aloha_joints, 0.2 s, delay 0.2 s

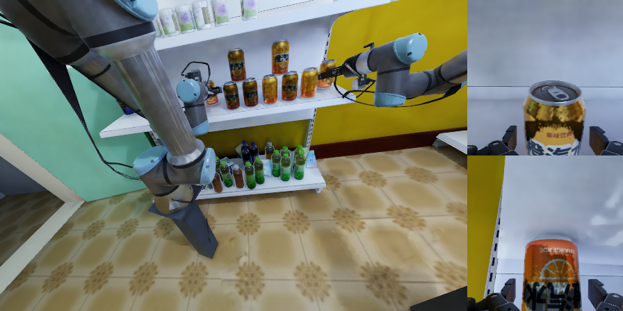R joints 107 -63 109 -204 -70 -8, 639 -56 770, 73 59 -34, -62 78 0, 85. L joints -75 -84 -154 39 92 -180, 466 482 779, 91 28 -31, 29 -96 0, 85. Camera -261 41 997, 70 37 -61, 34 -92 -17
[-1.306, -1.457, -2.682, 0.681, 1.608, -3.150, 0.97, 1.867, -1.101, 1.901, -3.569, -1.216, -0.134, 0.97]

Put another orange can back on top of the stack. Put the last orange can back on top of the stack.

[-1.307, -1.482, -2.671, 0.698, 1.609, -3.151, 0.96, 1.875, -1.089, 1.886, -3.566, -1.223, -0.130, 0.96]
